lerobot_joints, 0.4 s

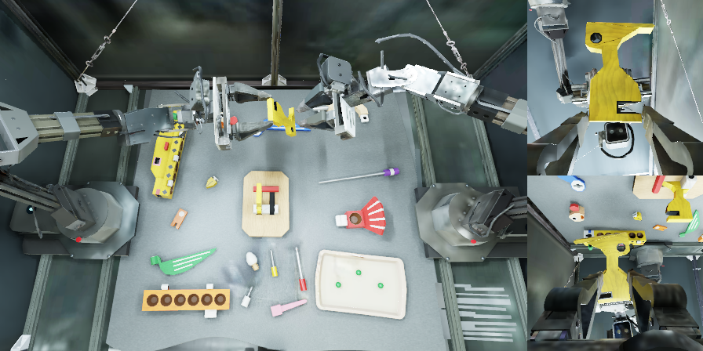R joints -39 -7 24 55 39 -71, 185 -48 243, 0 82 -57, -100 0 1, 26. L joints 37 0 41 -138 54 155, 187 26 262, 6 -99 8, 99 7 9, 49. Camera -146 29 828, 32 1 -95, 1 -100 0
{"right_j1.pos": -39.3, "right_j2.pos": -7.0, "right_j3.pos": 23.6, "right_j4.pos": 55.1, "right_j5.pos": 38.8, "right_j6.pos": -70.8, "right_grip.pos": 43, "left_j1.pos": 36.8, "left_j2.pos": 0.0, "left_j3.pos": 41.5, "left_j4.pos": -138.1, "left_j5.pos": 53.8, "left_j6.pos": 154.9, "left_grip.pos": 82}

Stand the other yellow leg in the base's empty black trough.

{"right_j1.pos": -40.5, "right_j2.pos": -8.3, "right_j3.pos": 24.4, "right_j4.pos": 54.7, "right_j5.pos": 39.4, "right_j6.pos": -70.2, "right_grip.pos": 44, "left_j1.pos": 36.8, "left_j2.pos": 0.0, "left_j3.pos": 41.5, "left_j4.pos": -138.1, "left_j5.pos": 53.8, "left_j6.pos": 154.9, "left_grip.pos": 13}
